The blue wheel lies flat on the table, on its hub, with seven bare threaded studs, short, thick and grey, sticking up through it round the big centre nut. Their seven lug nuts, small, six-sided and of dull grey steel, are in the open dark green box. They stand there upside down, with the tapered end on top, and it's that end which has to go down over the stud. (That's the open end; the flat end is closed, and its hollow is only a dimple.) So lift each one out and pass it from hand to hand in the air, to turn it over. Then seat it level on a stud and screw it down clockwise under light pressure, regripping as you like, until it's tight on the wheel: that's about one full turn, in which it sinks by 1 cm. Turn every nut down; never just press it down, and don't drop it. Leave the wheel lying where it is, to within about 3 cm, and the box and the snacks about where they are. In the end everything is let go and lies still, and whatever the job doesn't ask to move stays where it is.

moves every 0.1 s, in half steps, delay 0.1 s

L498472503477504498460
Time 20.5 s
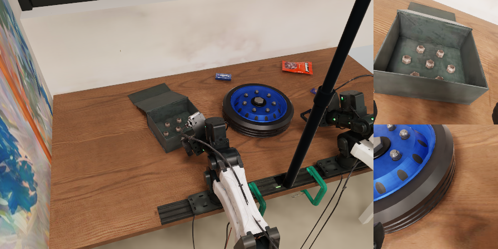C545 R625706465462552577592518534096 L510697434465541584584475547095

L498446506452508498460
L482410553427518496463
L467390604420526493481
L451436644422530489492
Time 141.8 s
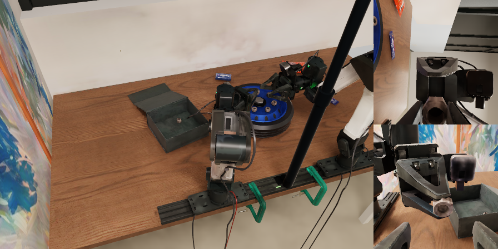C545 R574676463405499469469501595052 L565675463574502568500400504020

R466504493
R457502492 L500500500500500500490
R455500491
R463498496504504501500 L498500499500500500504
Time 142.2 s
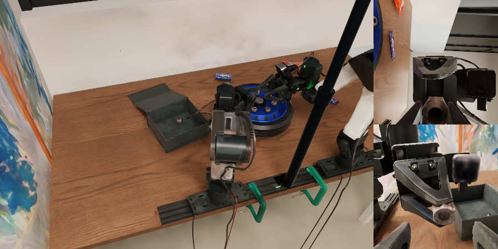C545 R570676462405499468468503595052 L565675463574502568500400503020

R471500499506504502500
R482498502506504502500
R489500502506504502500 L500500500500500500490
R493498500
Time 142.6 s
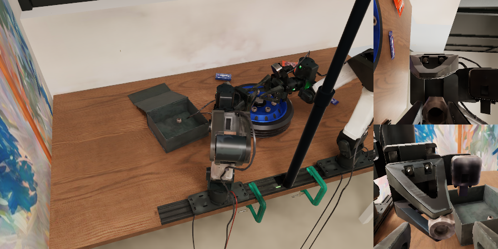C545 R567676461405500469469503595052 L565675463574502568500400503020

R493498500 L500500500500500500504
R492498497
R492498497
R496498499 L500500500500500500490
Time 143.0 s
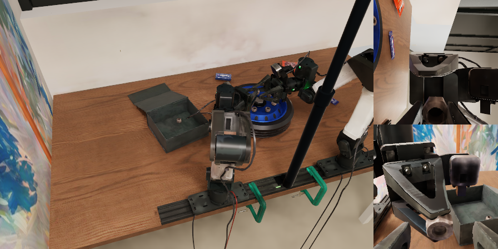C545 R566677461405500469469502595052 L565675463574502568500400503020

hold
L500500500500500500504
hold
hold
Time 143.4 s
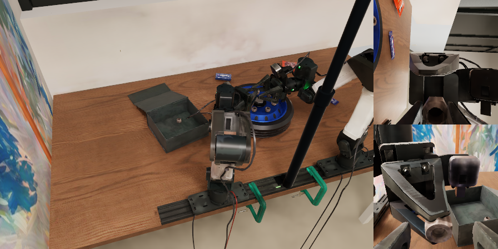C545 R566676461405500470470501595052 L565675463574502568500400503020

L500500500500500500490
hold
R500498497499500502461 L500500500500500500504
R500498497499500502461
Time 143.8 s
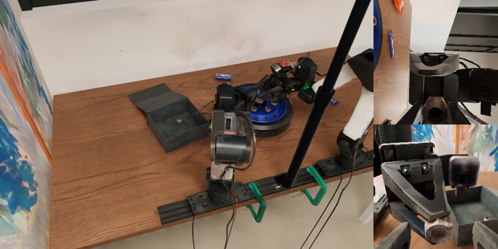C545 R566676461405500470470500595042 L565675463574502568500400503020

R501500498498500499482
R502502501498500499494 L501502498498500499490
R500502500498500499494
R500502500500502500494 L501502498498500499504
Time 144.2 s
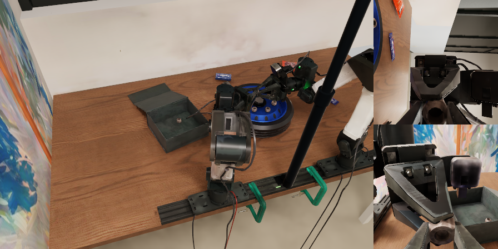C545 R566676461405500469469501595020 L565675463573502568500400503020

R502502501500502500504
L493502495500498500523
R505502503 L485502490503496500523
R515508518505516496500 L450514492512480521513
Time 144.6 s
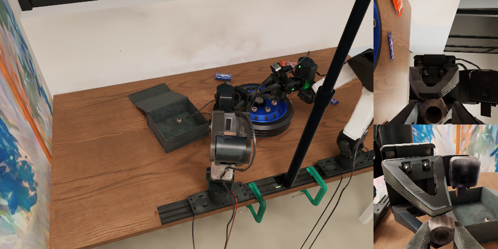C545 R565676461405500470470501595020 L565674463573501568499400502035

R524514532513530492500 L416536495522466542500
R518524561545548470500 L374560512529456581500
R507528588579556450500 L350578529530450611500
R495512604616532435500 L338582540524462634500
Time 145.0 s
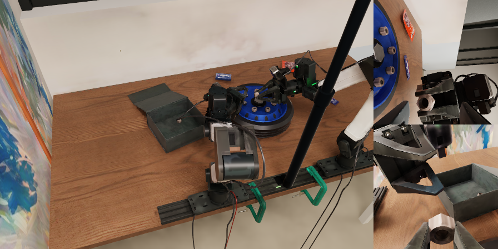C545 R568684465403517484486510598020 L551679462559511580520402499041

R486498615632504419500 L333564547519476647500
R488502608623472408500 L331556550504498652500
R488518604609450400500 L327566548488514650500
R492534595587428400500 L327568545475538644500
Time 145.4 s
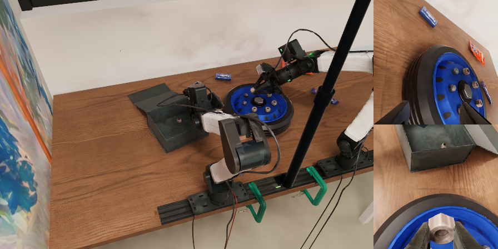C545 R567687478424564503480472594020 L525691469531543585574433507041

R493538583570414400500 L327570542466556635500
R493540569555398407500 L344590538461578619500
R493546556540390411500 L359612531455596603500
R494552540525404430500 L413622520460580565500
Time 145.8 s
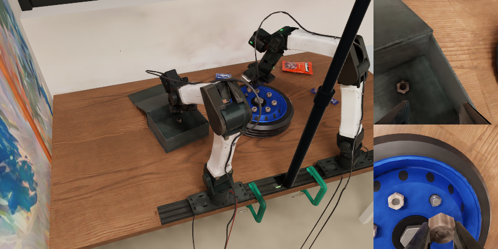C545 R567693487470596499427478564020 L500703476517574565598484493041

R492556529514422449500 L456620513472556534500
R499550516505452469500 L490590508481534513500
R496542509500472483500 L500568507485520504500
R498526503499486492500 L501540506492512501500
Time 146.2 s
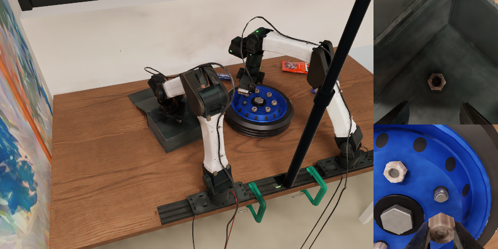C545 R566701491499600499405499532020 L492719479518586548595498468041

R496516499497492498500 L502526501494508501500
R495510497 L504520498496508499500
R495510497 L504520498496506499500
R495510497 L505520496494506498500
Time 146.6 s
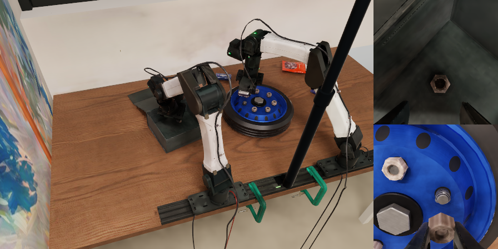C545 R567702492501600500404501528020 L492721480518587547594498466041

R495510497 L505520496494506498500
R497510498 L505516496494504498500
R497508498 L505510496
R497504498 L503504500
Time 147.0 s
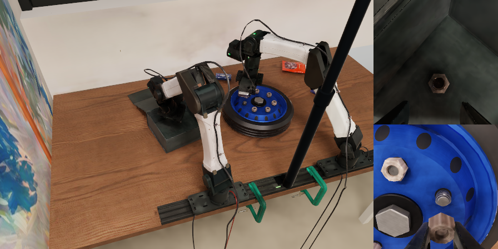C545 R567703492502600499404502527020 L492723479520587544593497464041

hold
R497498498
hold
hold
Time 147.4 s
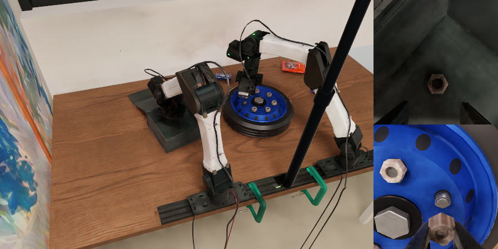C545 R566703491501600498404502527020 L492723479520588544593497463041

hold
hold
hold
R501514498 L504512505
R502528497 L510526510
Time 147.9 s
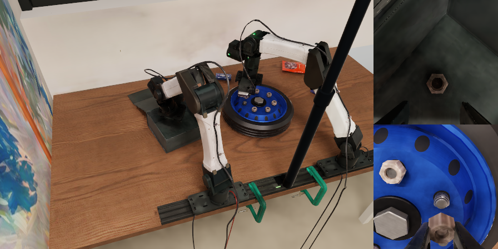C545 R566703491501600498404501527020 L492724479520588544593497463041

R506538495 L511534515
R510538490 L510536514500496500500
R509528491 L507532507
R507522493 L507526500498494499500
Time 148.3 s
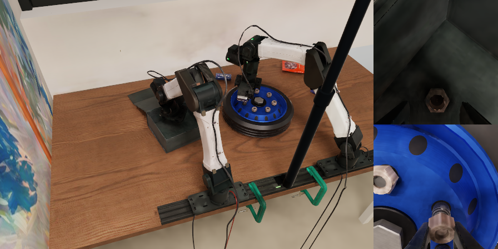C545 R566709491501600498404502527020 L494728483520587544592498462041

R509516491 L506518499498494496500
R511518491 L504514501498496496500
R512518489500546497500 L504514498
R512520489498592496500 L503508500
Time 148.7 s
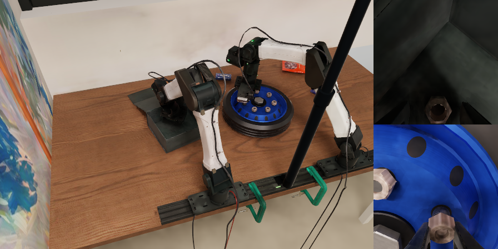C545 R566710491500600498404500528020 L494730483519588544593498463041

R514520488496630495500
R514520488496652495500
R514520488496660495500
R512520489495664497500
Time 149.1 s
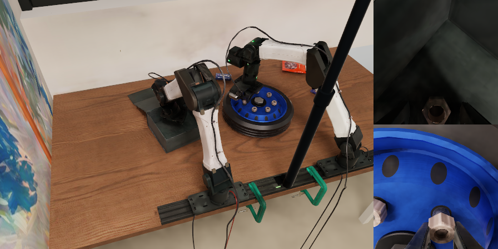C545 R566710490500600499434501575020 L494730483520588544593497463041

R511518488497666498500
R510518490498668496500
R509516491498670496500 L502504497
R507516490498670496500 L502504497
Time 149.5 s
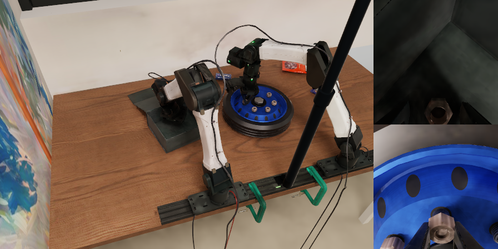C545 R566711489499600499505501600020 L494730484519587544593498464041

R507514493498670496500 L503504495
R506514495498670496500 L503504495
R505512496498668496500 L503504495
R505512496498668496500 L503504495
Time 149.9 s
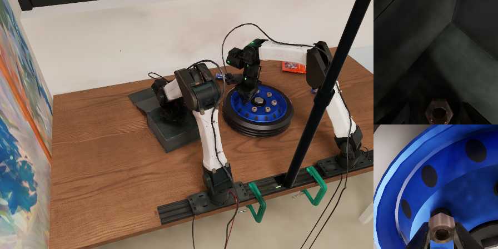C545 R565711489500600500575500566020 L494730484519587544593498464041

R504510498500668497500 L502502497
R504510498500670497500
R503508500498670496500
R504506501498670496500
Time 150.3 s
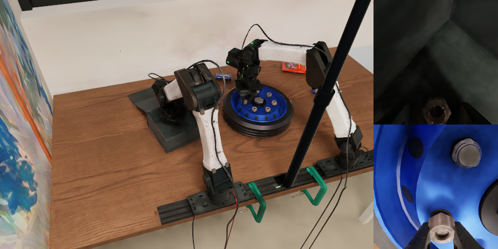C545 R563711489500600500600500493020 L494730483519588544593497464041

R500504503501670496500
R501500506501670496500
R502500504501624496500
R503500502502578497500
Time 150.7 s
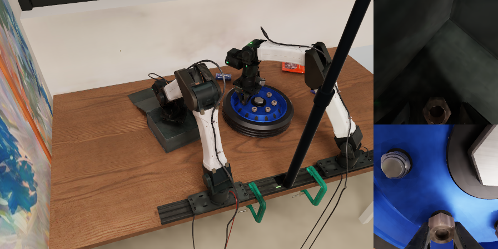C545 R563712490501600499566498425020 L494730483519588544593497464041

R503498502502540497500
R504498501502522497500
R503498502502514497500
R503498502502510497500
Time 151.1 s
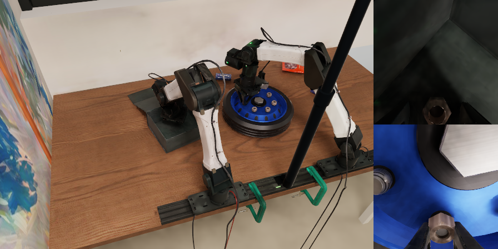C545 R563712491501600499547498412020 L494730483520588544593497464041

R503498502502506497500
R503498502
R503498502
R503498502
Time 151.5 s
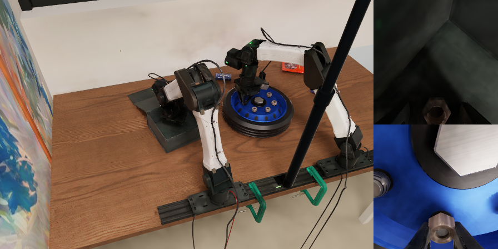C545 R563712491502600498544498410020 L494730483520588544593497464041

R503498502
R503498502
R503498502
R503498502
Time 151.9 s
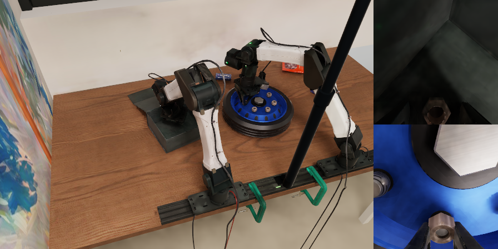C545 R563712491502600499544498410020 L494730483520588544593497464041

R503498502
R503498502500500500518 L500500500500500500471
R503498502500500500518 L500500500500500500471
R500498503500452503511 L500500500500500500486
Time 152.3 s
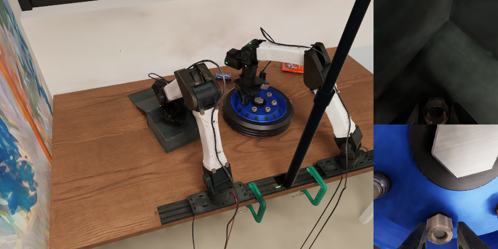C545 R564712490504600499544498410031 L494730483520588544593497464023

R499496504499404504500 L500500500500500500493
R500496503499364504500 L497490493500500500493
R499496502499344504500 L494478488500500500493
R500496500498334503500 L490440473505498503490
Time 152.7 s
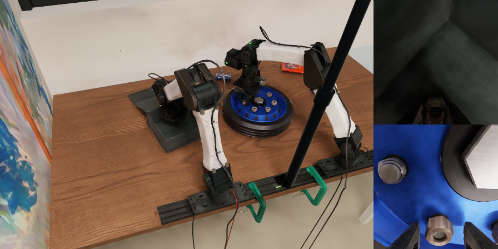C545 R564712490504600500577497436037 L494730483520588544593497464020

R500498500498330503500 L484400464513496509490
R499496502498328503500 L478364472526496516504
R499496502498328503500 L475346487536496522500
R499496502498326503500 L486372495531500519490
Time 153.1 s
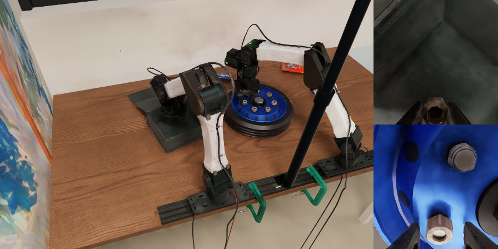C545 R564712489504600500599496512037 L493717479516586549594502466020

R497496500497326505500 L494404491524500514490
R497496500497374505500 L496448492513500509504
R496496499498422506500 L494472491507500505500
R496498499498460506500 L493482493503500502490
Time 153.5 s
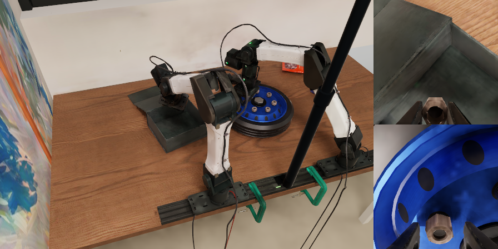C545 R565712489503600500566498575037 L493704479511580559593512466020

R497498498497480505500 L493484493
R498498496497490505500 L495484494504498505504
R497496498498494506500 L493482495
R498498496497498505500 L495484494503498502490
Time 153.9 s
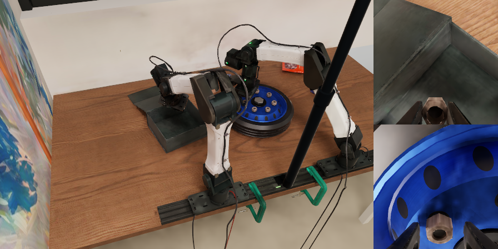C545 R565712489503600500556498583037 L493704479511580559593512466020

R498498496 L492488497
R498496496 L497496498500500503504
R498496496
R500496497 L500498500500500500490
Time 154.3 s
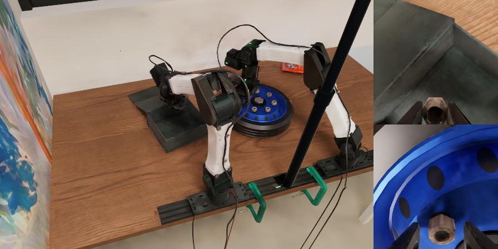C545 R565712489503600499555499584037 L492702478510580560594513467020

R500496500
R502494501 L500500500500500500504
R500492503
R500494503 L500500500500500500490
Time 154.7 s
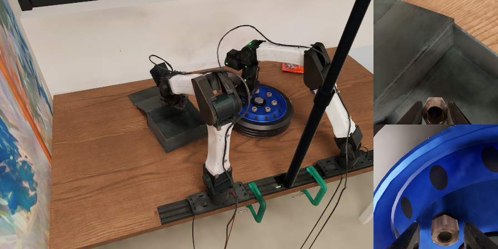C545 R565712488502600498555500584037 L492702478510580560593513467020

R500496503
L500500500500500500504
hold
L500500500500500500490
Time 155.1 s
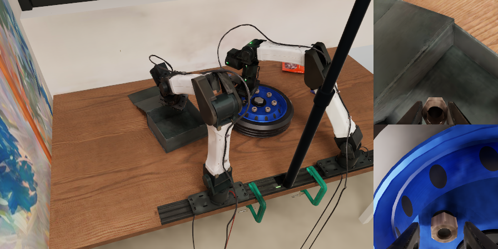C545 R565712488502600499555500583037 L492702478510580560593513467020

R499498502502500501476 L508482499512478486490
R499498502500500500476 L517462497525458471504
R500502500500542500489 L531436495543434442500
R500506497500586500494 L543420494555420414490
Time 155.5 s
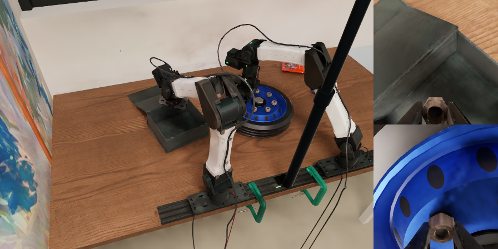C545 R565712489502600499557500582020 L492698478505573568597512479020

R501510496500620500494 L561422486557422384490
R501512496500638500494 L570430483555432363504
R502512497498648499504 L587448480547452345500
R502512497498654499500 L596462477543468335490
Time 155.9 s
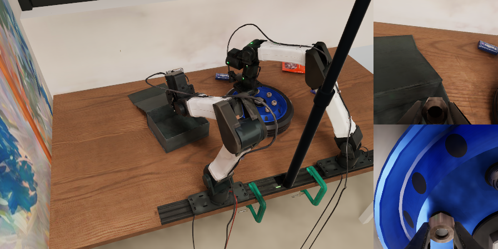C545 R564712489501600500590499544020 L499683476500540592594469513020

R502510497498656496500 L603476475531488326490
R500508497498658496500 L606482474523502321504
R500504500498658496500 L591492478511512342500
R496502502500658497500 L574498481502518365490
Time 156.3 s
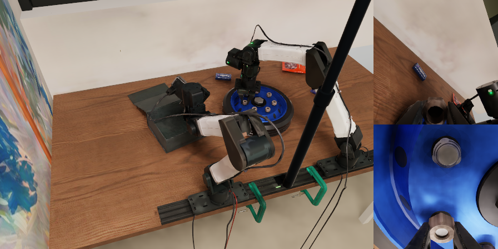C545 R563712490500600500596500472020 L514676472512510599547412503020

R498502503500616497500 L546504490494514408490
R499502502500572497500 L524508497490508444504
R499502502499536494500 L512506501493504471500
R499502502501520496500 L510506500497504483490
